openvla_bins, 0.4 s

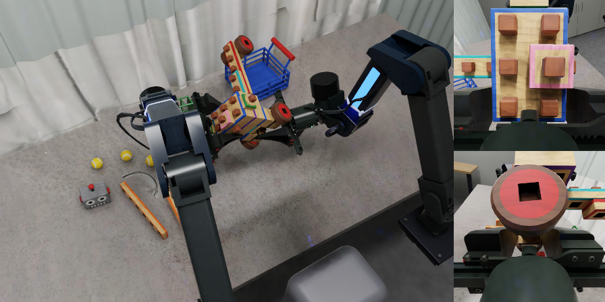R 74 -49 1076, -96 28 -2, -27 -88 40, 31. L 17 -63 1046, 88 -5 48, 27 88 -40, 63. Camera 1037, -1 -59 -81

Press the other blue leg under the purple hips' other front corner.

124 124 115 135 119 129 0 133 132 132 125 127 132 68
